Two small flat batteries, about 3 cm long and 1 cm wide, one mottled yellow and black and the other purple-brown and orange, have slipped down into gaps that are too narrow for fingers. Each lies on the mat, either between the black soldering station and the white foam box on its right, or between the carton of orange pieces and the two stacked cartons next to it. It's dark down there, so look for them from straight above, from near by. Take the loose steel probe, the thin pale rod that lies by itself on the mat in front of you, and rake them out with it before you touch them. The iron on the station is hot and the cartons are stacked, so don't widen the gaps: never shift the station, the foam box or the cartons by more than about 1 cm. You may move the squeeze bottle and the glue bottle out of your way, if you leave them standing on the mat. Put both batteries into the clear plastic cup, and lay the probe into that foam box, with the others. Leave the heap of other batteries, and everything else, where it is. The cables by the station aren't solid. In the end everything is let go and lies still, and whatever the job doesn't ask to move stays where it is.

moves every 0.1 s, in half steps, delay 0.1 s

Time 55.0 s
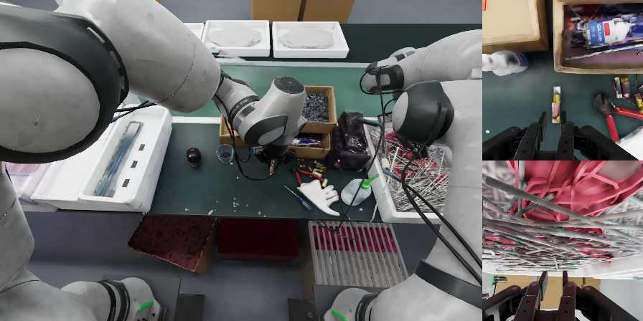C558 R648654345518552416598500521026e590565310 L523666346500600500599500490025e446528292

L497500495
hold
hold
hold
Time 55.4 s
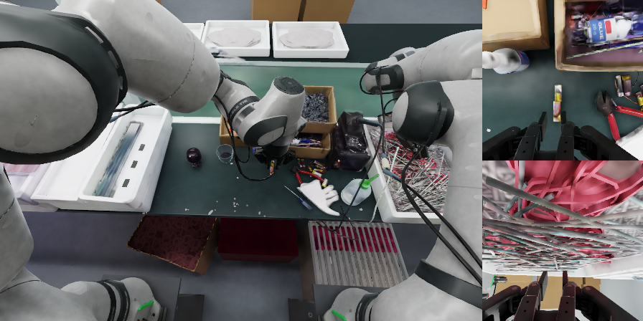C558 R648654345518552416598500521026e590562309 L522666345500600500599500489025e446528292

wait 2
R498468492 L500504500
R499440486 L500508500
R498420480 L500510500
R496404474509500502500 L502516500
R493398469515500505500 L502520502
R492402465528498508500 L504524501
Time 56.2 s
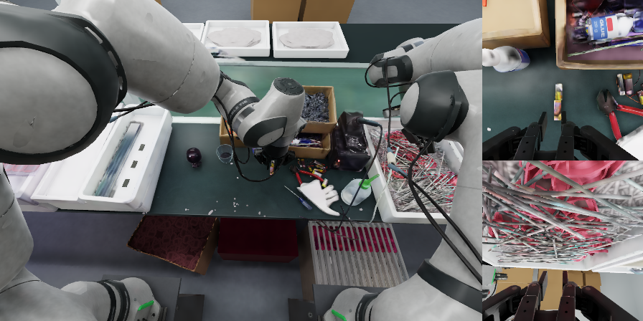C558 R648644345518555418598499521026e590554306 L522667345500600500599500489025e446528292

R492410463537498510500 L507528503
R489416459542500513500 L507532505
R483422455544500514500 L510536508
R478434456545502516500 L510538510
